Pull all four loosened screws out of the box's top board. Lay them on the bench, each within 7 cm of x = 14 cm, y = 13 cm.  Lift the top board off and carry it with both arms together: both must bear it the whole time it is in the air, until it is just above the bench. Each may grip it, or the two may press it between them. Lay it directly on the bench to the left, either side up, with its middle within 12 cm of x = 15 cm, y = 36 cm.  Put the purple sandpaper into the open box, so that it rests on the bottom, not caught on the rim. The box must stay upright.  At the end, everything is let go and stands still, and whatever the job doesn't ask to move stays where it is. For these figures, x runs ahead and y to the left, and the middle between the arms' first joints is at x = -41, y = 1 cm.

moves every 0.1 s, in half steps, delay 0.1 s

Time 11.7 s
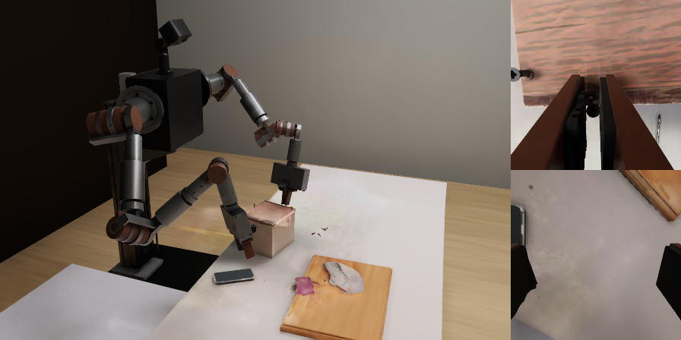C520 R491689581527596493532484407072e412665570 L529692684484596479420499560007e526639773

L502462499
L502470499
L500484500
L499494498e508492504
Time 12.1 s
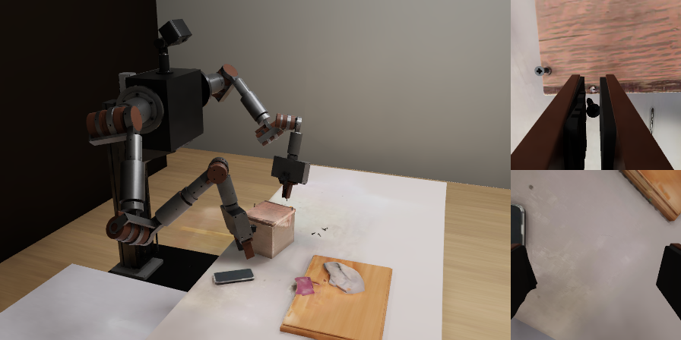C520 R491689581527596493532484407072e412665570 L529685684484596479420500560007e528636772

Le508492504
hold
hold
hold
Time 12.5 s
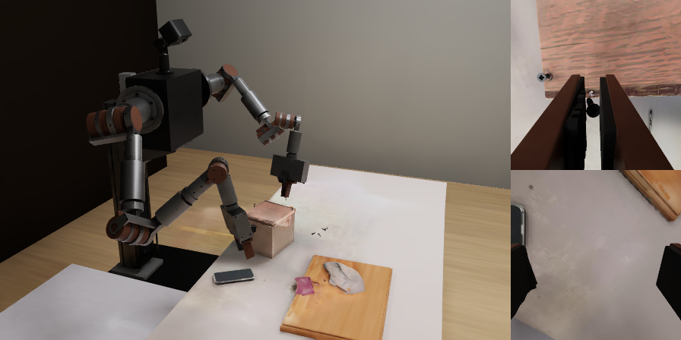C520 R491689581527596493532484407072e412665570 L528684683483596479420500560007e529635772

hold
L514500508
L526500514
L557510528
L581520540
L581554540489490506494
